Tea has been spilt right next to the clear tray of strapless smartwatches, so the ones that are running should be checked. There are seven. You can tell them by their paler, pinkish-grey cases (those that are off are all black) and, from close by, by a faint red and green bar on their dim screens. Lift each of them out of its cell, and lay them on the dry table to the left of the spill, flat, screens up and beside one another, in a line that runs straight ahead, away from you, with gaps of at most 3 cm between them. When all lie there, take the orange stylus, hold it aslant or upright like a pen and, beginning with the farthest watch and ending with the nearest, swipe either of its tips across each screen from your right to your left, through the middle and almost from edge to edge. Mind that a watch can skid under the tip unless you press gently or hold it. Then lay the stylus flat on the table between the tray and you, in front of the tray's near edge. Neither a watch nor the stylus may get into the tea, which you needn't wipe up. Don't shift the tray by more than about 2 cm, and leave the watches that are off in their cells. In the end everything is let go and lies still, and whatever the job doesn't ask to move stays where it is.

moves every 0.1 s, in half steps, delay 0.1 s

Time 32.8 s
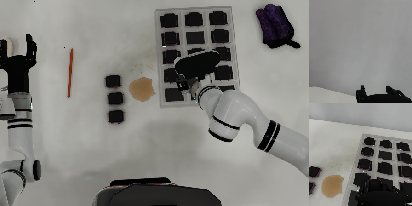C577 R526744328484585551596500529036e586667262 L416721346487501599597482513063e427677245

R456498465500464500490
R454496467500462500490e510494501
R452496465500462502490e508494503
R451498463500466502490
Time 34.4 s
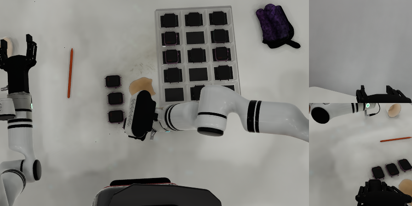C577 R486745295448585507515500599036e578654280 L416721346487501599597482513063e427677245

R452514473500470500490e450506507
R457530481500478500490e451526491
R477540484496492500490
R487538491
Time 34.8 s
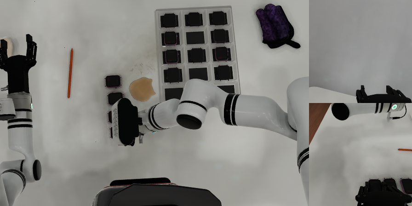C577 R478749290447585498494499600036e569654282 L416721346487501599597482513063e427677245

R496522498498502500514
R500506496498500500510
R500500496500500500506
R500500500
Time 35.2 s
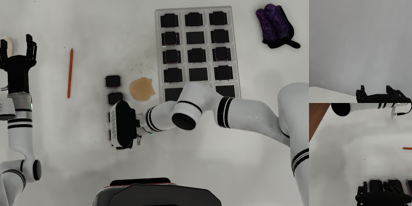C577 R477753289447585496494501600045e566656281 L416721346487501599597482513063e427677245

hold
hold
R502480500
R504460500
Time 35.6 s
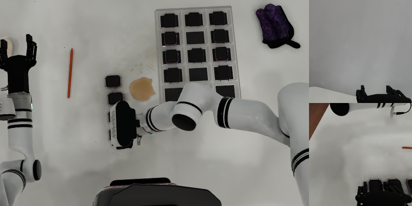C577 R477752289447585496495501600045e567656281 L416721346487501599597482513063e427677245

R528458522502512500500
R549466541502524500500
R540484531502516500500
R540494533502518500500
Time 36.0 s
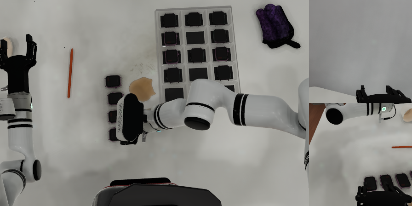C577 R482745293447585501504501600045e574653282 L416721346487501599597482513063e427677245

R549496541500530500500
R544500535502524498500e538516475
R546502533502522498500e538520469
R553500539500530500500
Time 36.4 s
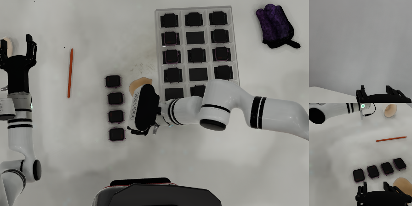C577 R489744299448585510519500598045e581654279 L416721346487501599597482513063e427677245

R546502531500524500500
R546500531500524498500
R551498541500532500500
R544500533502524500500
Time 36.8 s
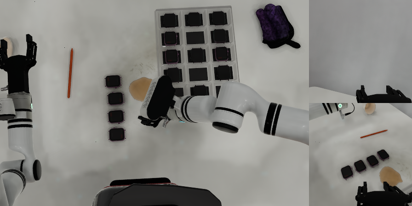C577 R499744307451585520540501592045e588657273 L416721346487501599597482513063e427677245

R546502529500524498500
R553498541500530500500
R544500533502522498500
R546502531500524498500e510518469
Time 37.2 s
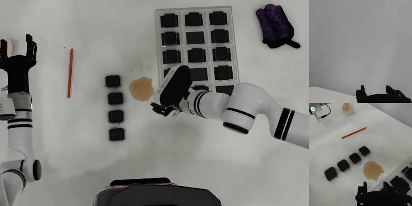C577 R507743313455585529555501583045e592658269 L416721346487501599597482513063e427677245

R549496541500532500500e510522465
R542502525500524500500
R540502523500522500500
R549498539500532502500
